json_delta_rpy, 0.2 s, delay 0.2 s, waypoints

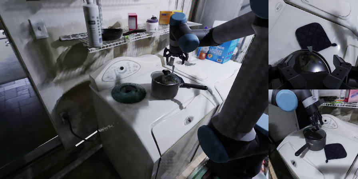R 509 -173 212, 16 -40 -90, -90 -43 3, 85. Camera 27 532 567, 64 -50 -58, -61 -79 1

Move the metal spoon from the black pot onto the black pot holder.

{"arm": {"position": {"x": 19.6, "y": -28.3, "z": -22.1}, "rotation": {"roll": -3.3, "pitch": -3.0, "yaw": -3.8}}}
